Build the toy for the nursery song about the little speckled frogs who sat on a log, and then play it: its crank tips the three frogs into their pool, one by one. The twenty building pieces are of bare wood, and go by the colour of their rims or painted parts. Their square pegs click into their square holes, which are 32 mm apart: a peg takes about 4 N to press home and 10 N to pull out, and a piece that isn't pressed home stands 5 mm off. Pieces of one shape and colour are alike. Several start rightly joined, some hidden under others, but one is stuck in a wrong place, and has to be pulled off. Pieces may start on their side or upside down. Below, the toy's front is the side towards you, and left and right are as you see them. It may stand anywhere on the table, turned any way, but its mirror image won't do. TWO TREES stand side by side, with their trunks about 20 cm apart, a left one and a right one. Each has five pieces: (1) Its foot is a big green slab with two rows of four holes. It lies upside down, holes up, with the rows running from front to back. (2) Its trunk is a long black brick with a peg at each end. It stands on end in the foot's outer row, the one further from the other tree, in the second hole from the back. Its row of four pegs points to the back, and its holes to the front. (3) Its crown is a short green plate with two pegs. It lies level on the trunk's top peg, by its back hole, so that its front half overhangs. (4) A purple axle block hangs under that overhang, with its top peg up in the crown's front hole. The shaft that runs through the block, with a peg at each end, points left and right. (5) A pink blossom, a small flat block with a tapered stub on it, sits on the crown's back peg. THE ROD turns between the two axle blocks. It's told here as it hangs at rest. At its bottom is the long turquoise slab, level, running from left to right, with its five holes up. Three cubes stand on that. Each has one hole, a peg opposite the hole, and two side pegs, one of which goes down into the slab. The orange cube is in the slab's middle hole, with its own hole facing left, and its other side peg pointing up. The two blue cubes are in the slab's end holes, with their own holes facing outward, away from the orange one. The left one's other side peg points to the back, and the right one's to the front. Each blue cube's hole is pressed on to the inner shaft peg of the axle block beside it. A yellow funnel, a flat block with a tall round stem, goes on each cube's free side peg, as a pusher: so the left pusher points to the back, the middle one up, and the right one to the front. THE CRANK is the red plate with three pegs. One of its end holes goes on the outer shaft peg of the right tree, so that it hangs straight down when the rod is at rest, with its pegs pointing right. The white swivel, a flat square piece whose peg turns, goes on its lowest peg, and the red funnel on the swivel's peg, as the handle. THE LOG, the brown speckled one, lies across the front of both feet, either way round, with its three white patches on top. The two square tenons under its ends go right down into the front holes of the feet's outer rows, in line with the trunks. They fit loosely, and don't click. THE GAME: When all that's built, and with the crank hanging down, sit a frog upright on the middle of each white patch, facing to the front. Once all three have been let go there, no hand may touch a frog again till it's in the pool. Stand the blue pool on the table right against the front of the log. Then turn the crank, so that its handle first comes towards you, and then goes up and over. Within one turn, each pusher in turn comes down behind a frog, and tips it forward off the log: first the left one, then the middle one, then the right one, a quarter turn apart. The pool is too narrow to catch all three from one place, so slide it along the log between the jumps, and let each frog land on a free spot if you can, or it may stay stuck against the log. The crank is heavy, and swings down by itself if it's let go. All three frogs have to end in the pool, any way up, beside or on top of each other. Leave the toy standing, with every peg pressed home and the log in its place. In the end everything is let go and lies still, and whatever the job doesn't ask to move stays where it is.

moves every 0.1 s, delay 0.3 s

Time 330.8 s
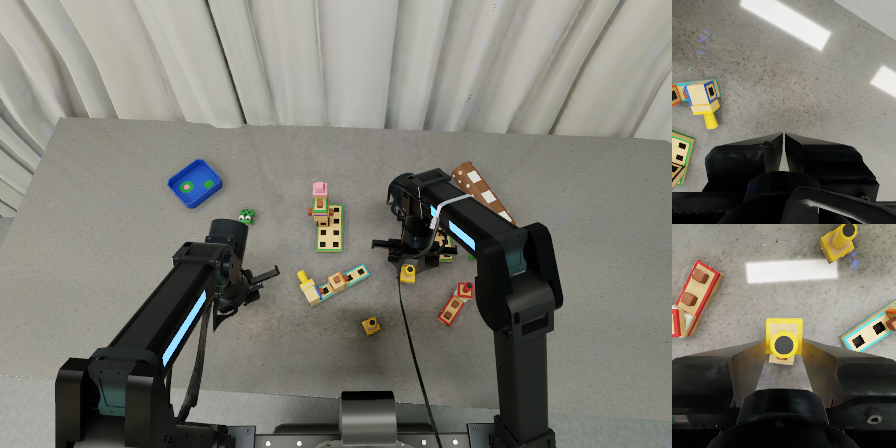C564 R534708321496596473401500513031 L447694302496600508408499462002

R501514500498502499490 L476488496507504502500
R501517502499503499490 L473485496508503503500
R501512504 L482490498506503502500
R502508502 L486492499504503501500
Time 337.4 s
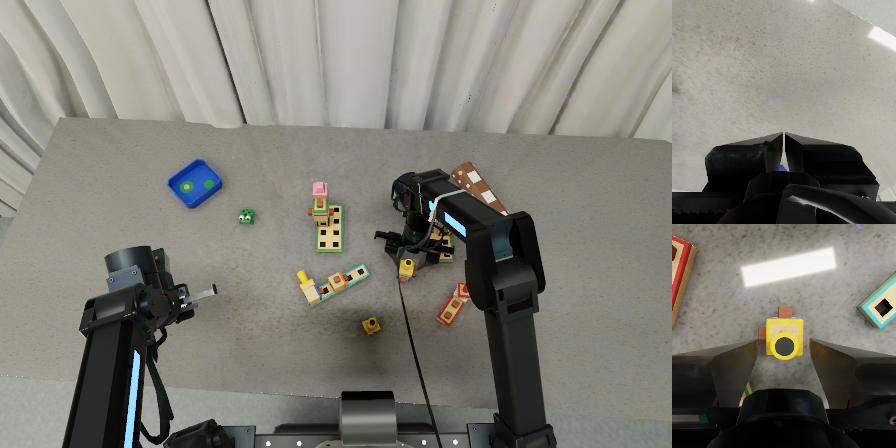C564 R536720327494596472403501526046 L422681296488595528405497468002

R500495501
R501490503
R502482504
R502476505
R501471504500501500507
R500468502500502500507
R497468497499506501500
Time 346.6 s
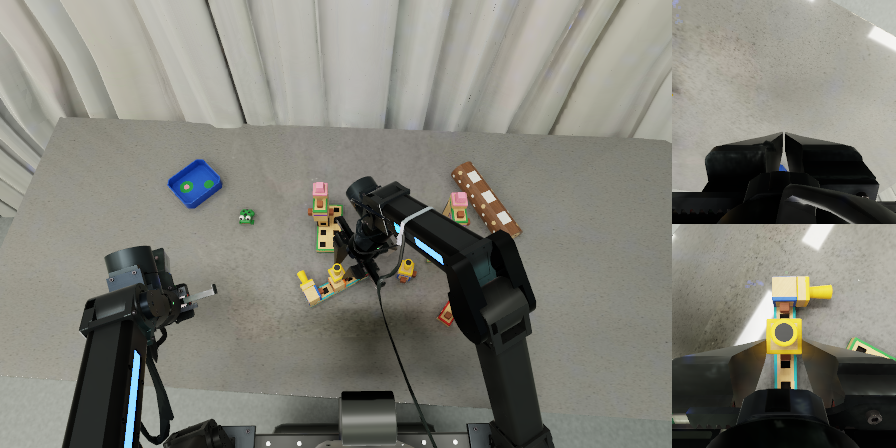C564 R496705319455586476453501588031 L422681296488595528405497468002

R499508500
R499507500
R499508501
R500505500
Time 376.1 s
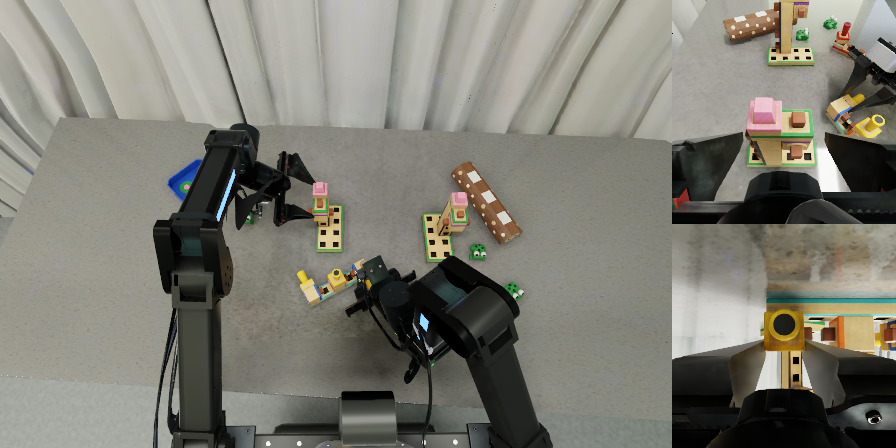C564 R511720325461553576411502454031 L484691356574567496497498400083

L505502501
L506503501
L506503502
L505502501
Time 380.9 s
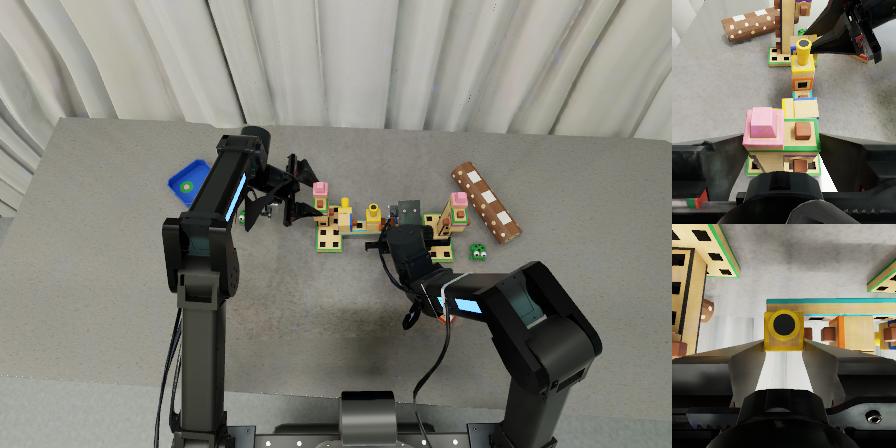C564 R532700346504557582400506501031 L488693357574567497497499400063

R500485509506502504490
R500485509506502504490
R500485509506502504490
R500485509506502504490
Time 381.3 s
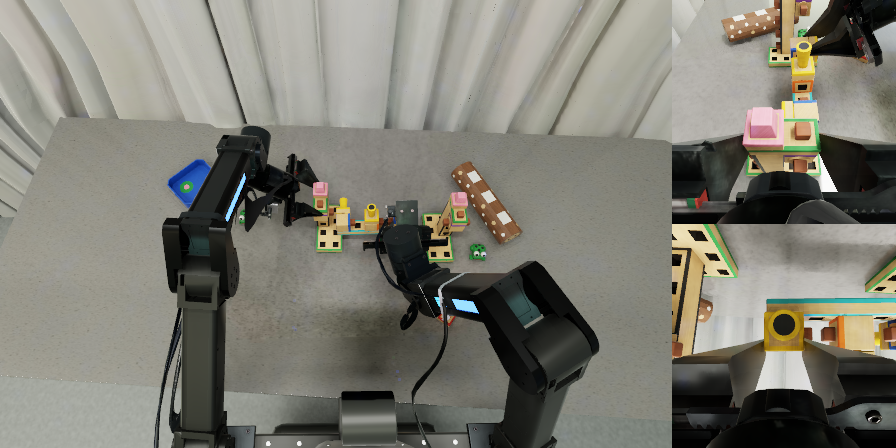C564 R532701346504557582400506501031 L488693357574567497497499400063

R500485509506502504490
R500485509506502504490
R499487507505502503490
R499491505504501502490
R500495502
R501497501
R501498501
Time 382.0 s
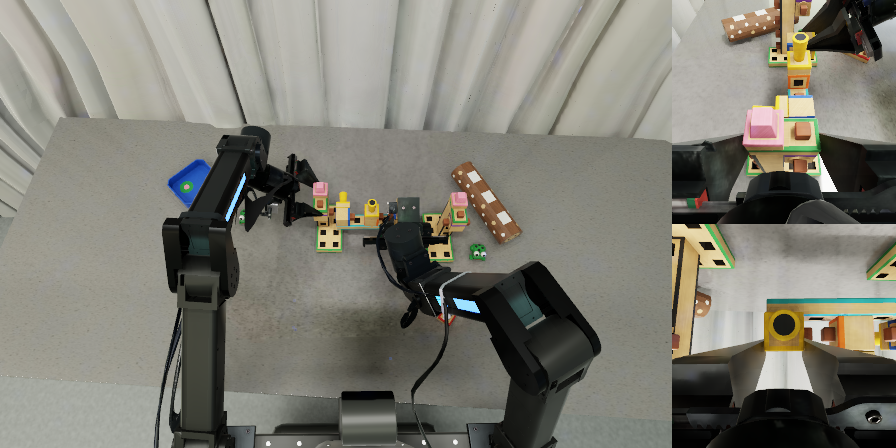C564 R531698348504554584400503503031 L488693357574567497497499400063

R501498501
R501498501
R501498501
R501498501
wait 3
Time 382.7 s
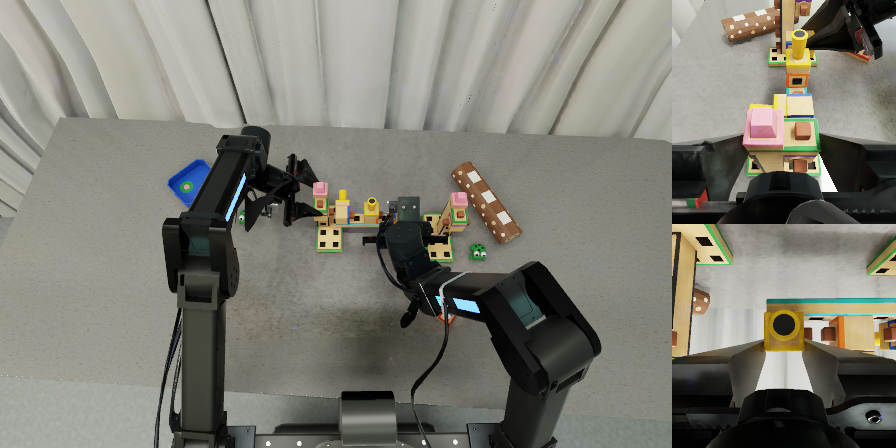C564 R531697348504553585400503503031 L488693357574567497497499400063

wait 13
R499499500500501501490
R499498501501501502490
R498497501
R497497501502500502490
R498498500
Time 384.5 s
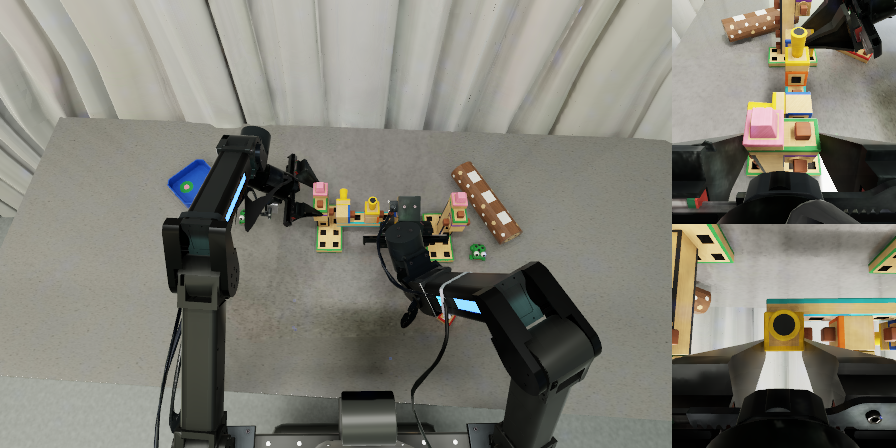C564 R532697348504553585400502504031 L488693357574567497497499400063

R498499500
hold
hold
hold
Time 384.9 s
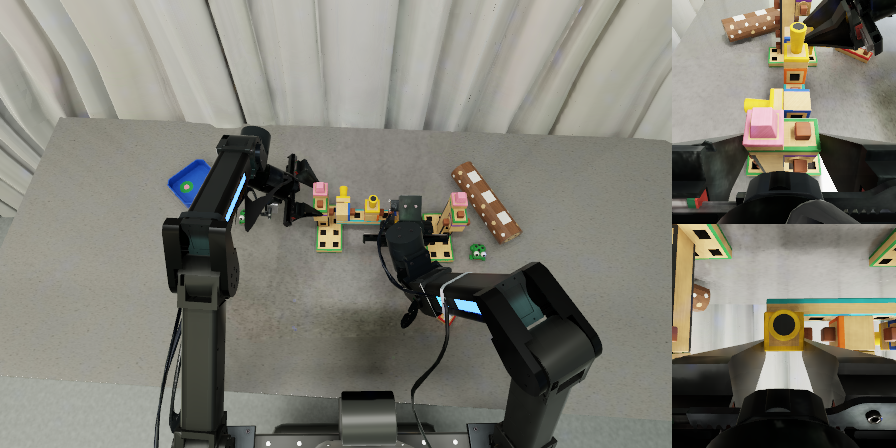C564 R532696349504551586400501504031 L488693357574567497497499400063

R498501500
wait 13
R500500500499499501490
R499500500
R499500500
R499500500
R498500500
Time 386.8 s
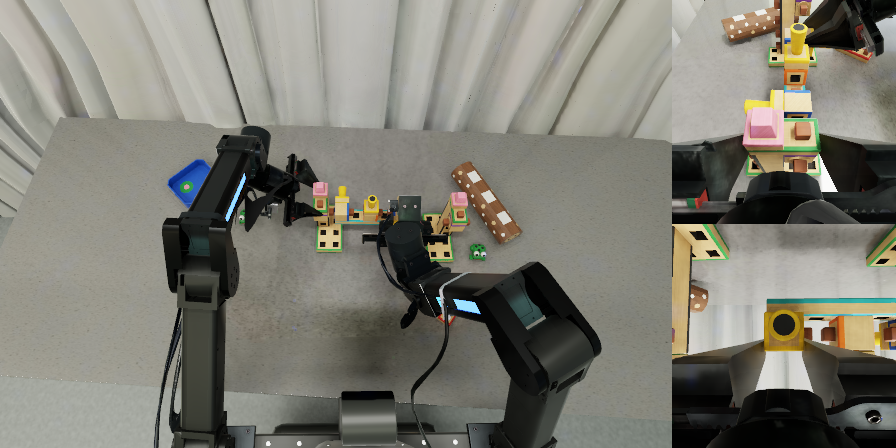C564 R531696349503551586400500503031 L488693357574567497497499400063

R497500499
R496500499
R496501500
R496501500
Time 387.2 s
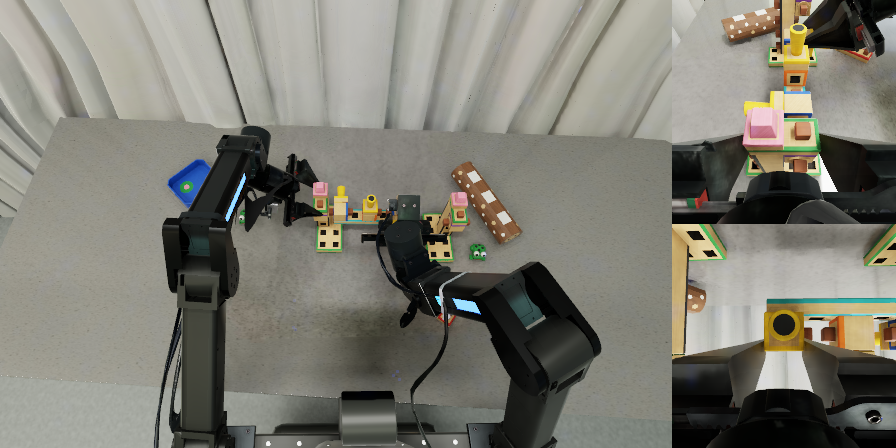C564 R530696349503552586400500503031 L488693357574567497497499400063

hold
hold
hold
hold
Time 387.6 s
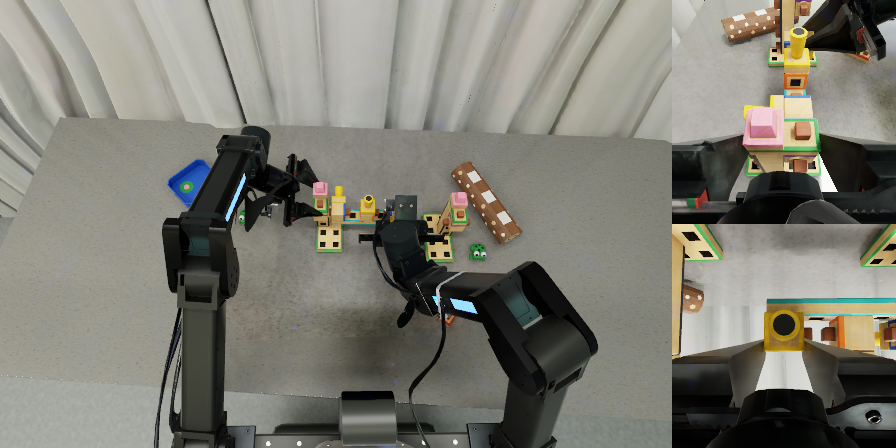C564 R529696349503552586400500503031 L488693357574567497497499400063

R495499500500498501490 L503499500500501499490
R491498500500497502490 L505498499500501498490
R487498500500496503490 L507497499500501496490
R484497500501495503490 L510496499500501495490
R481496501501494504490 L512495498500502495490
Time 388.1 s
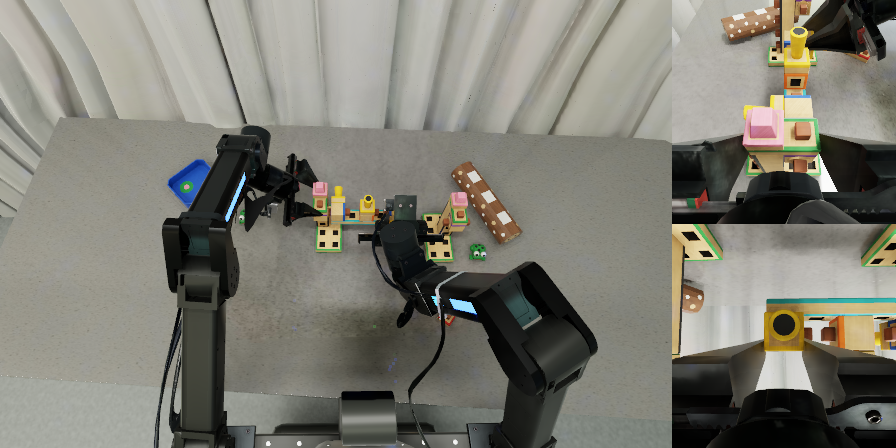C564 R529696349503552586400500504031 L488693357574567497497499400063

R478496501501492505490 L515494497500502494490
R474495501501491506490 L518493497500503493490
R471494500501489507490 L520491496500503491490
R469493500502488508490 L523489495500503490490
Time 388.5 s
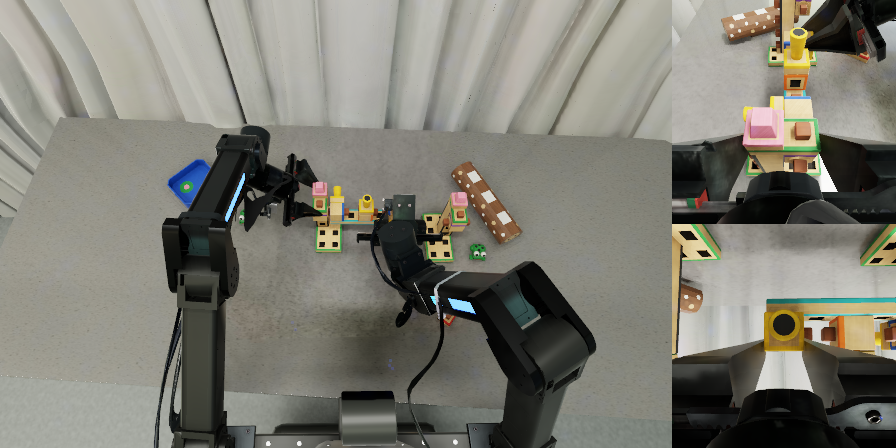C564 R528696349503552586400500504031 L488693357574567497497498400063

R464492500502487509490 L526488495500504489490
R465492500502487509490 L526488495500504489490
R465492500502487509490 L525488495500504489490
R465492500502487509490 L525488495500504489490
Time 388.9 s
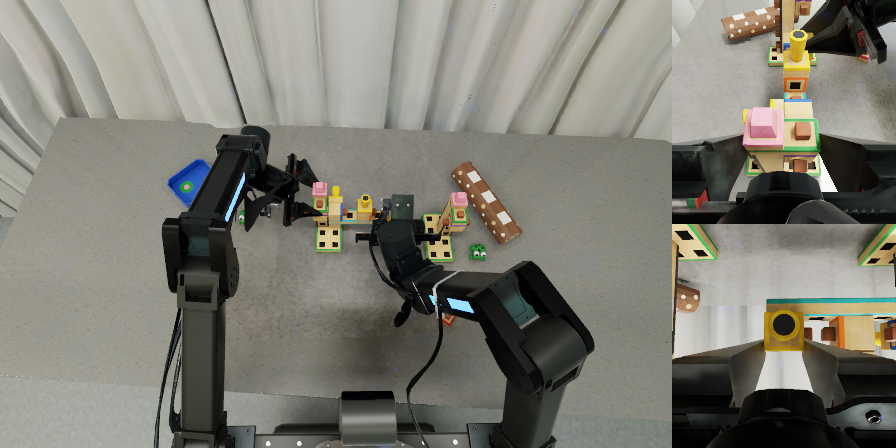C564 R527696349503552586400500503031 L488693357574567497497499400063

R465492500502487509490 L525488495500504489490
R474493499501490507490 L520491496500503491490
R481495499501492505490 L515493497500502493490
R481495499501492505490 L515493497500502493490
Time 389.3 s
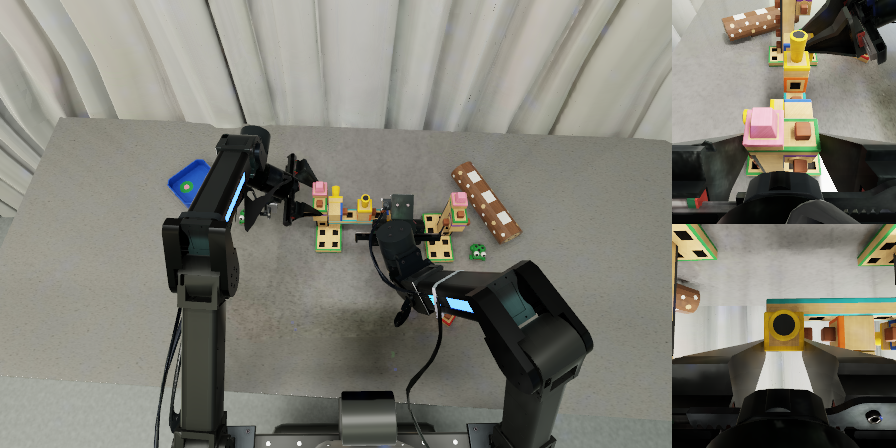C564 R527696350503552586400499503031 L488693357574567497497499400063

R486496499500494504490 L512495498500502495490
R491497499500496503490 L509496498500502496490
R494498499500497502490 L507497499500501497490
R494498499500497502490 L506498499500501497490
R497498499500498501490 L505499499
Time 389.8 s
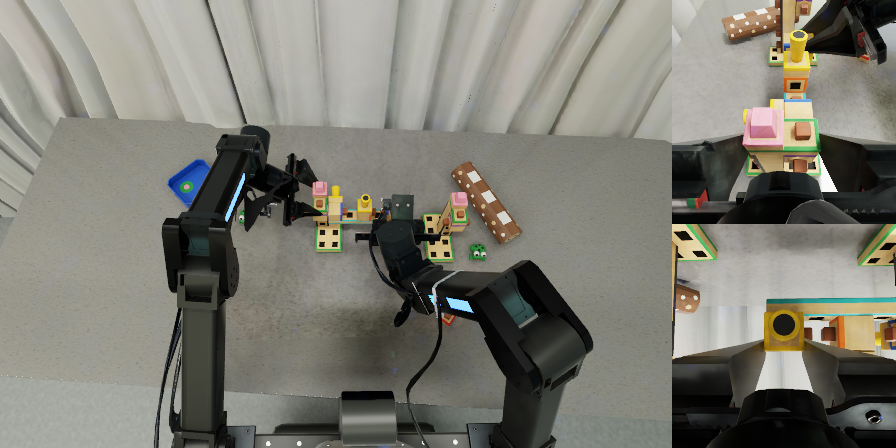C564 R527696349503552586400499503031 L488693357574567497497498400063

R499499499500499500490 L503500499501501498490
R501500498500500499490 L501500500501500499490
R502500498 L500501500
R503500499500501499490 L500501501
R504500499 L499501501
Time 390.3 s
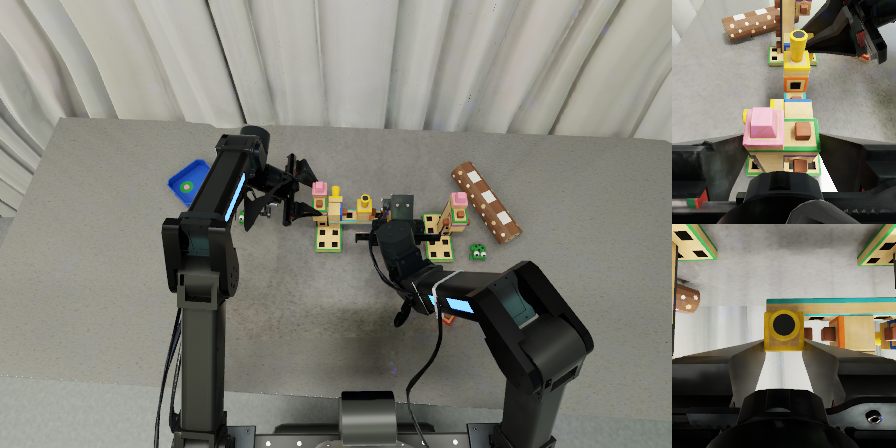C564 R527696349503552586400500503031 L488693357574567497497499400063

R504500499
R504500499
R504500499
R504500499
R504500499
R504501500
R504501500
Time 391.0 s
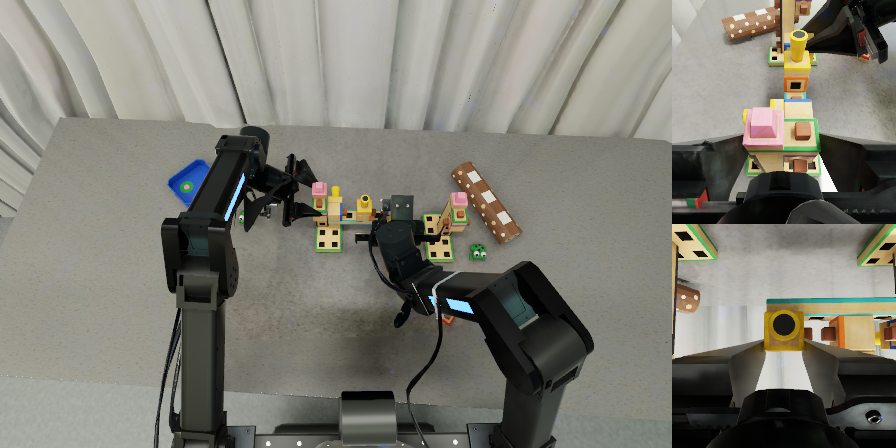C564 R527696349503551586400500503031 L488693357574567497497499400063

R504501500
R503501500
R503501500
R503501500
R504501500
R504501500
R503501500
R503501500
R503501500
R503501500
R503501500
R503501500
R503501500
R503501500
R503501500
R503501500
R503500500
R502500500
R502501500
R501500500
R499499499500500500490
R500499499500500500517
R500500500500500500517
R500500500500500500515
R494501498
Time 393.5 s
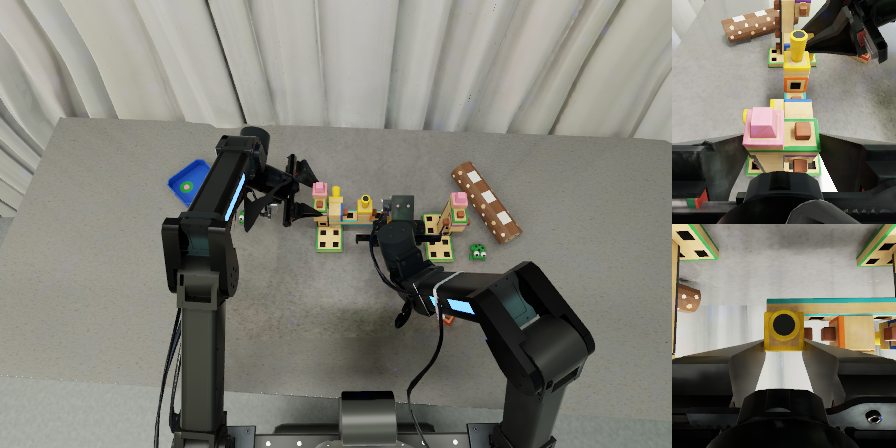C564 R528696349503551586400500503032 L488693357575567497497499400063

R493501498499497501500
R492501498499497501500
R492501498499497501500
R492501498499497501500
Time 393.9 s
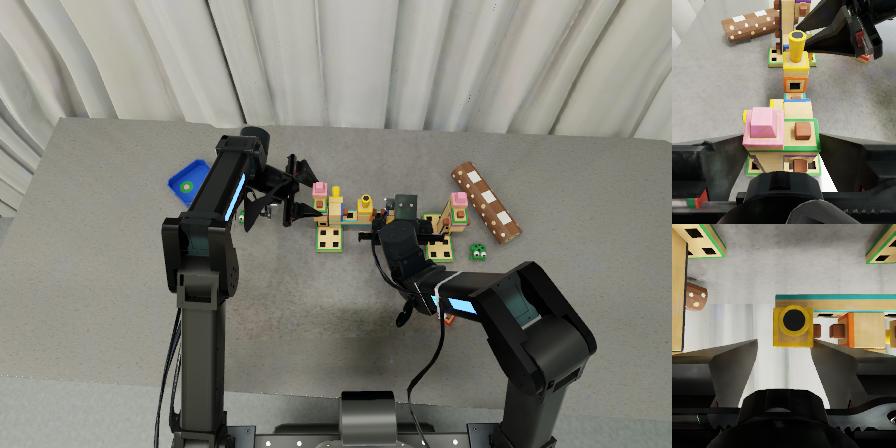C564 R530696349505551586400501506047 L488693357575567497497499400063

R492501498499497501500
R492501499499497502500
R492501499500497502500
R494500499
R495500499
R495501499
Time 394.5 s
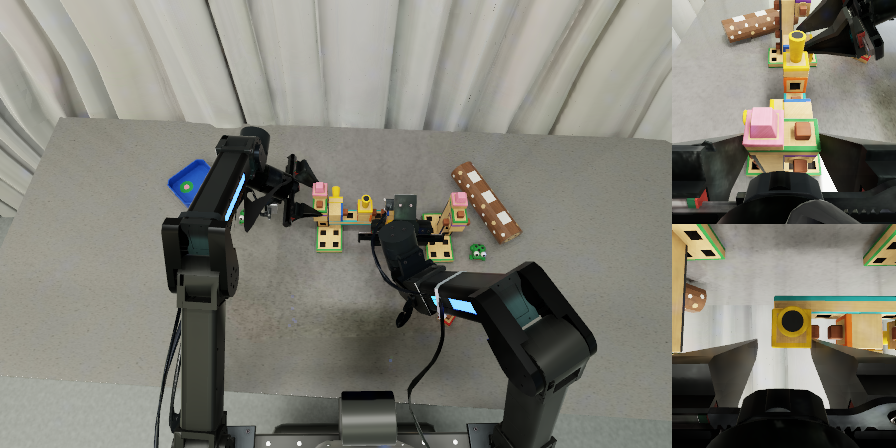C564 R529696349504552586400500505047 L488693357575567497497499400063

R495500499
R495500500
R495500500
R495500499
R495500499
R495500500
R495500500
R495500499
R495500499
R495500500
R495500500
R495500499
R495500499
R495500500
R495500500
R495500499
R495500500
R495500500
R495497495 L499501500
R495495490
R494490482499499501506 L498500500500500498490
R495488476499499500506 L497501500
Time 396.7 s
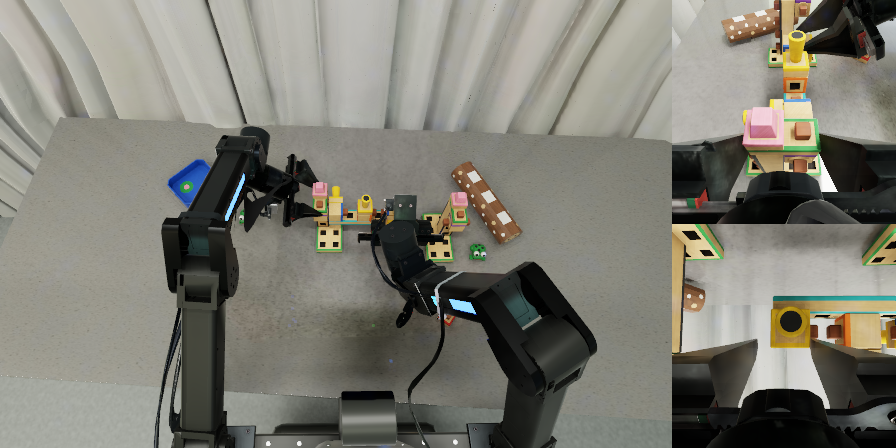C564 R529696349504551586400500504047 L488693357575567497497499400063

R498485473495499500500 L498501500
R500484473491499500500
R507480481487499500500
R512480489485499500500
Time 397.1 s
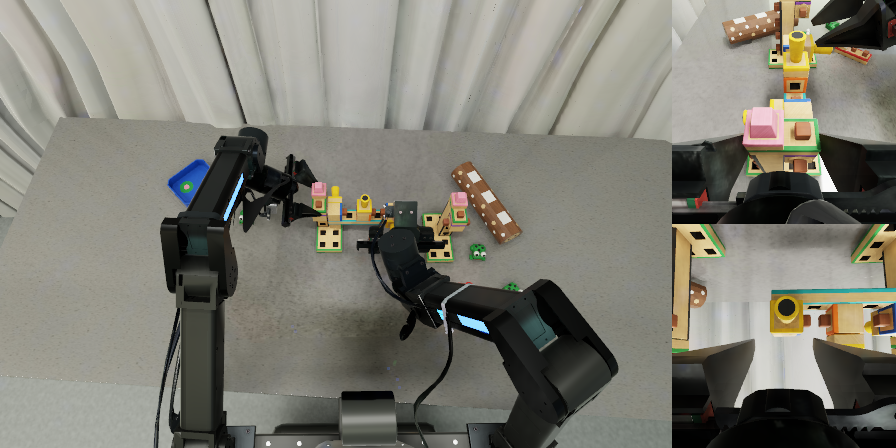C564 R528691342502552585400499503053 L488693357576565497497499400063

R522485499482498500500
R529493504479498500500
R522500502484497500500
R521502502484497500500
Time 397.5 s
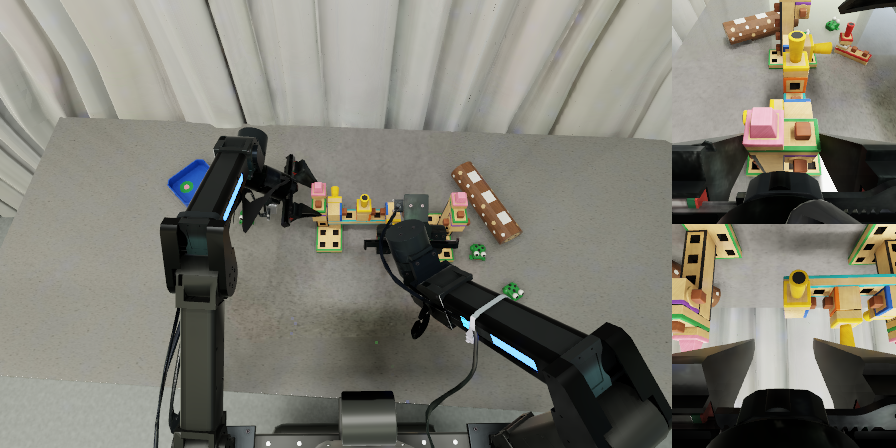C564 R532681338503563578400500504053 L488693357576565497497499400063

R525502505481496500500
R521501505485497500500
R520504503484497501500
R523503505482496501500
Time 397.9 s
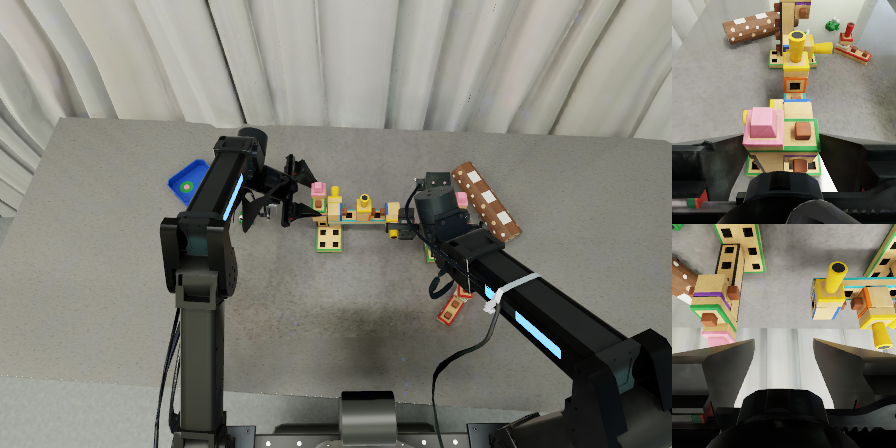C564 R542679341503577563400501504053 L488693357576565497497499400063

R521501504487498501500
R518502502487497501500
R516501504487496501500
R518501504488497501500
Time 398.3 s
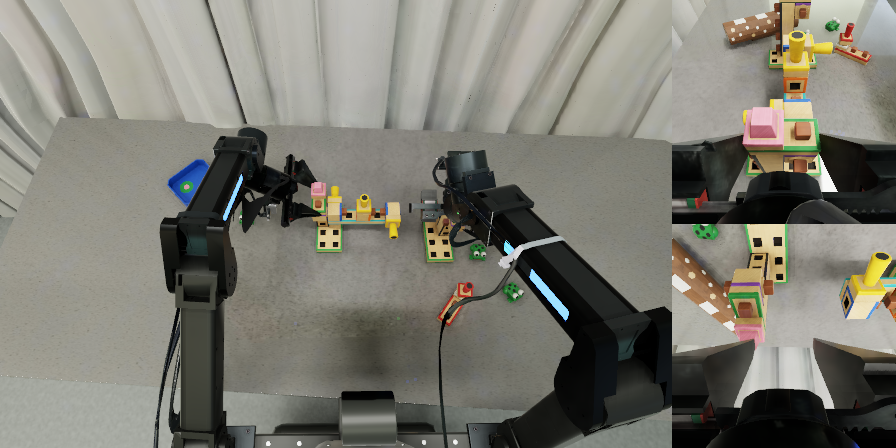C564 R553678344503588548400502503053 L487693357576565497497499400063

R511508501490498501500
R503513502491498502500
R500514503493498502500
R500512502494498501500
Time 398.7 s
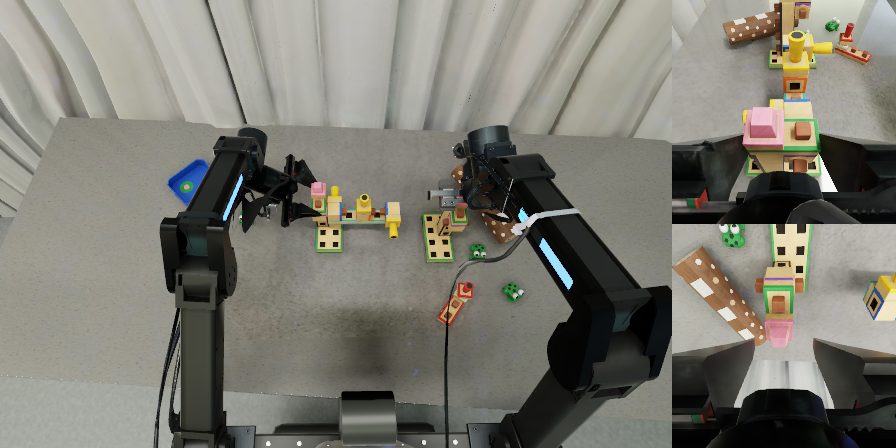C564 R561678347503593536400502502053 L487693357576565497497499400063

R500509502495498501500
R499506501497499501500
R498507501498499502500
R497508501
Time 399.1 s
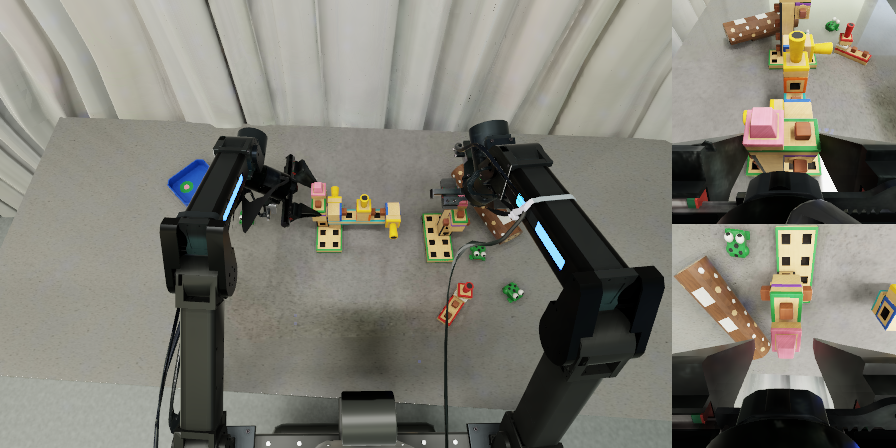C564 R562682348503596528400503500053 L487693357576565497497499400063

R497510502498499502500
R496508502
R496505502
R496502501
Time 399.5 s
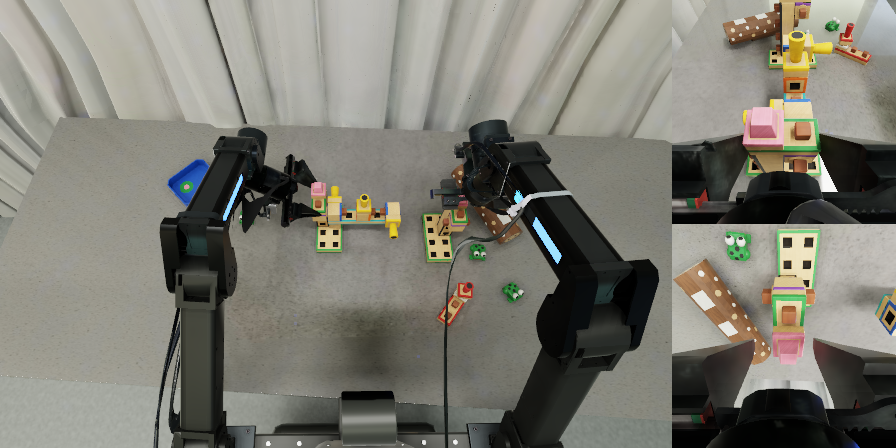C564 R563684348502597526400502500053 L487693357576565497497499400063

R496502501
R496502501
R496502501
R496502501
R496502501
R496502501
R496502501
R496502501
R497501501
R498500501
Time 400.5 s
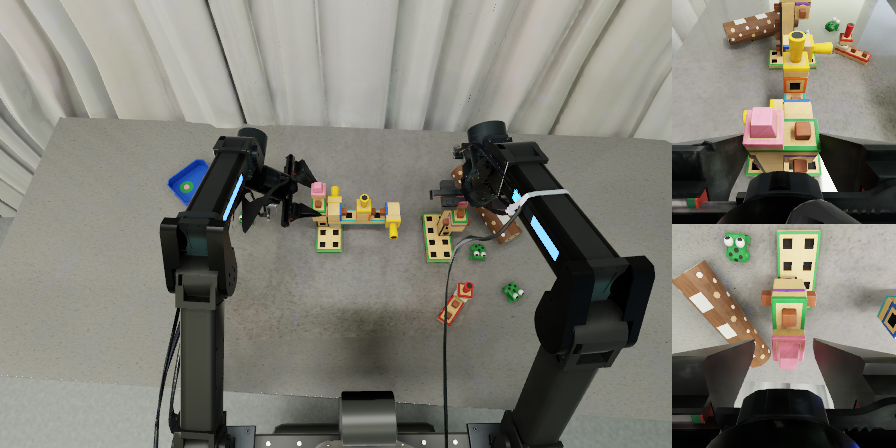C564 R563685349502597525400502500053 L487693357576565497497499400063

hold
hold
R499505501
R499509502
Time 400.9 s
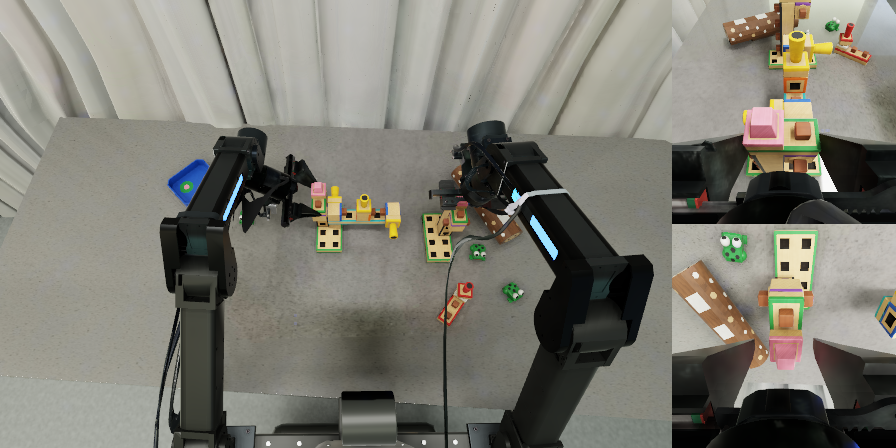C564 R562685349501597525400501500053 L487693357576565497497499400063

R499514503
R499516503
R499512502
R499510502
R500509502
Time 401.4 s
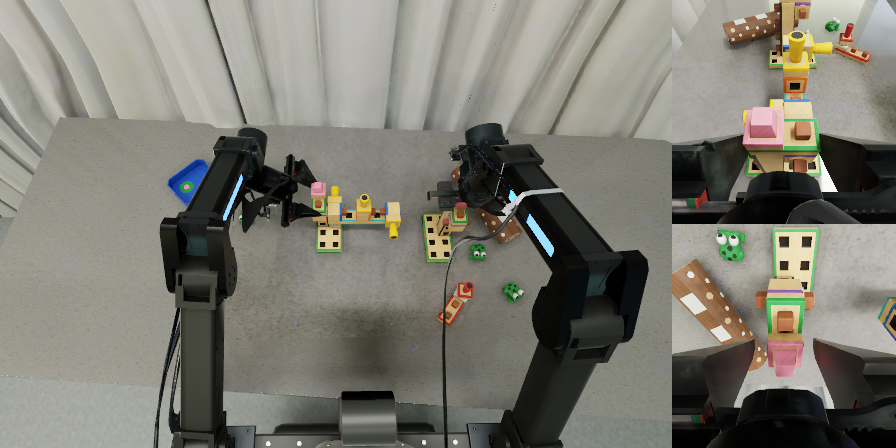C564 R562690350501597525400501500053 L487693357576565497497499400063

R500510502
R500510501
R500509501
R500509501
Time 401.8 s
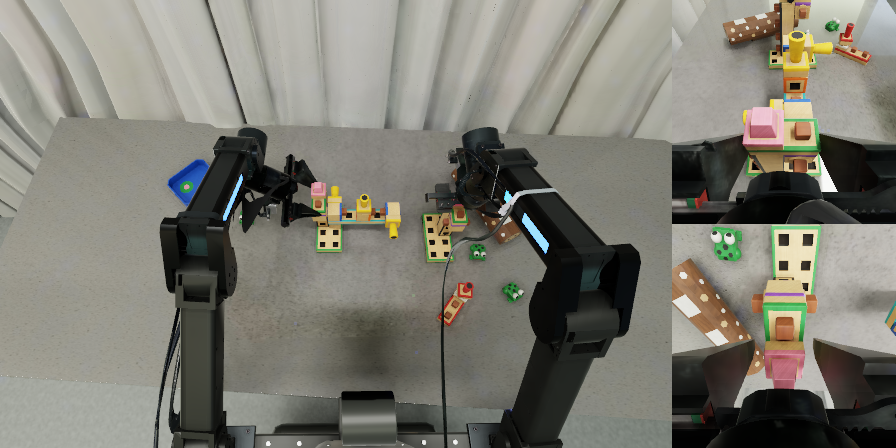C564 R562692351501597525400501500053 L487693357576565497497499400063

R500509501
R500506500
R500503500
R500501499499500500460
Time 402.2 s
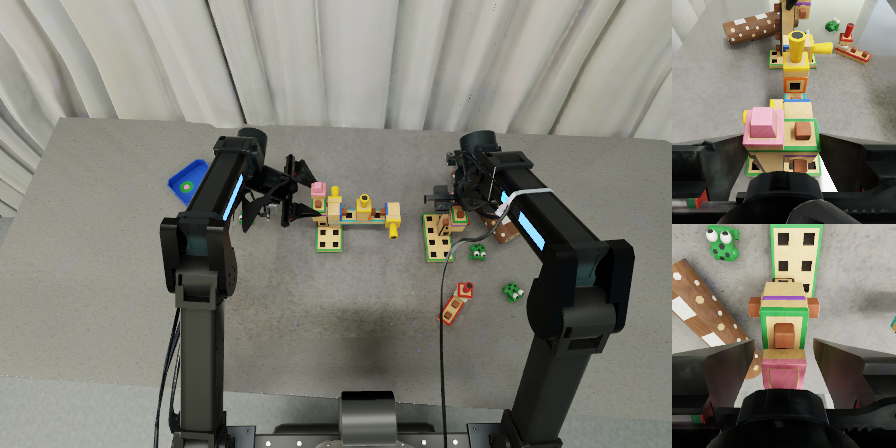C564 R562695352501597525400501499053 L487693357576565497497499400063

R500501499499500500460
R500501499499500500461
R500501499499500500470
R500501498499500500470
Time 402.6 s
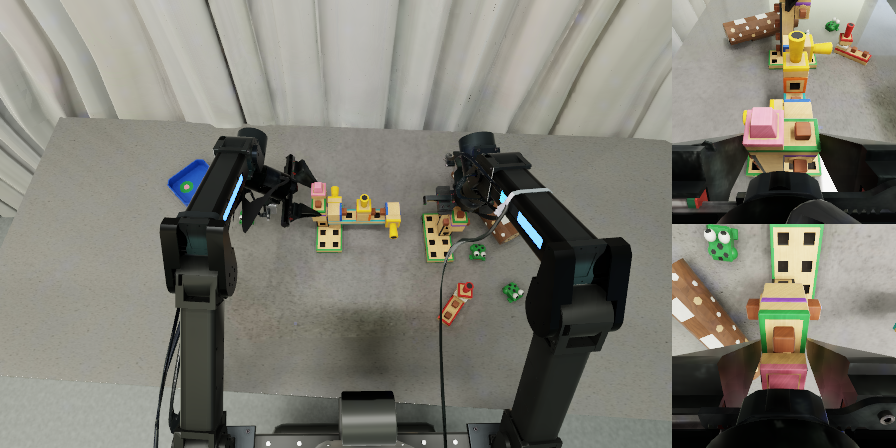C564 R562696352501597525400501499036 L487693357576565497497499400063

R500501498499500500470
R500501498
hold
R500501498
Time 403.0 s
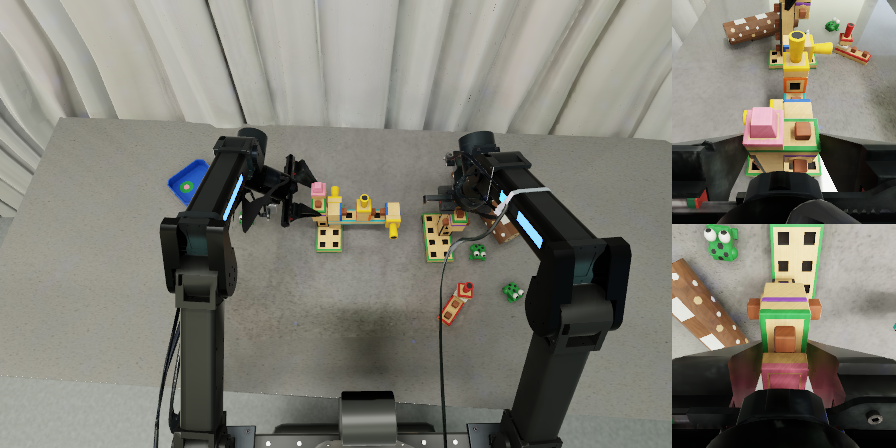C564 R562696352501597525400501499031 L487693357576565497497499400063

R500501498
R500501498
hold
R500494499
R500488499
R491476505
R482467512
R471479515503501500490
R467497513
R471506511
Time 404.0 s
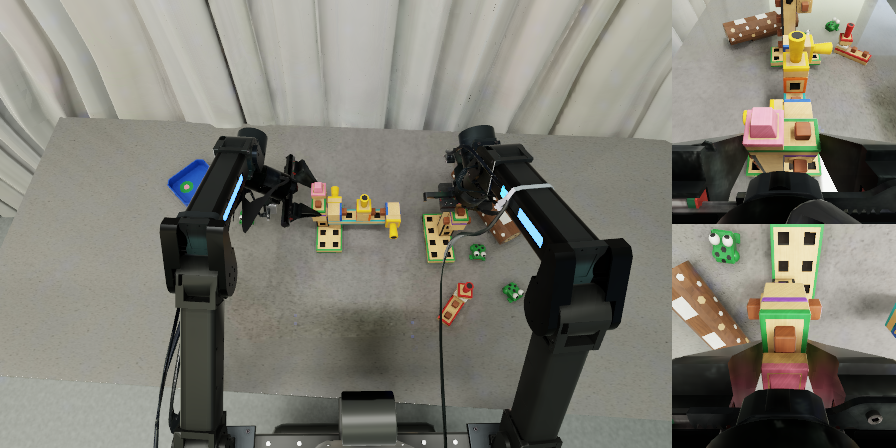C564 R560691352501597523400501499031 L487693357576565497497499400063

R479509510501502500490
R487510509502503500490
R491509509502503499490
R493508508503502499490
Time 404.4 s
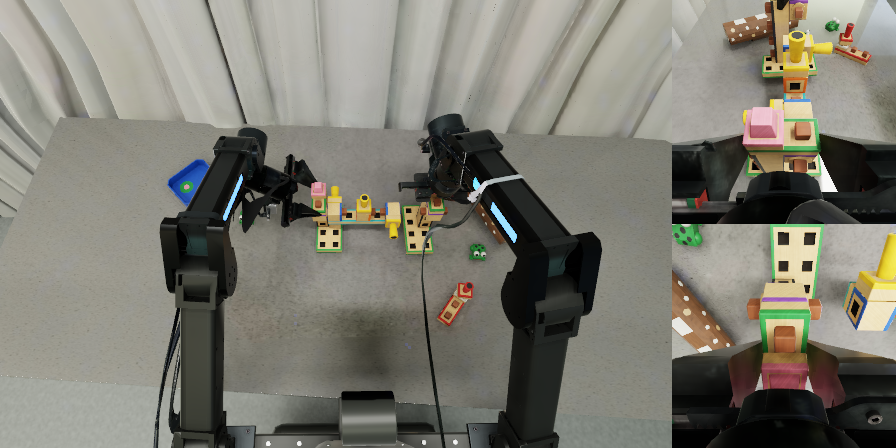C564 R548690356500597522400500498031 L487693357576565497497499400063

R495506507503501499490
R498505506503501500490
R497502505
R494500505
